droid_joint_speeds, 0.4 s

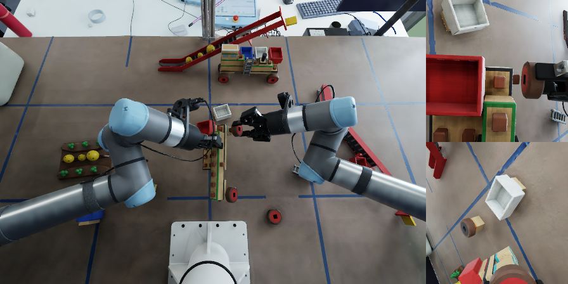R joints 33 -69 84 -10 114 -241, 425 -109 124, 13 77 -62, -43 -52 -74, 52. L joints -26 -125 -89 -142 -113 -81, 363 -27 128, 2 -64 -77, -13 -77 63, 32. Camera 184 -5 699, 32 -2 -95, -3 -100 1

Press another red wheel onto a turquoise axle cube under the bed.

[0.00, 0.00, 0.00, -0.01, 0.00, 0.00, 0.87, 0.00, 0.00, 0.00, 0.00, 0.00, 0.00, 1.00]
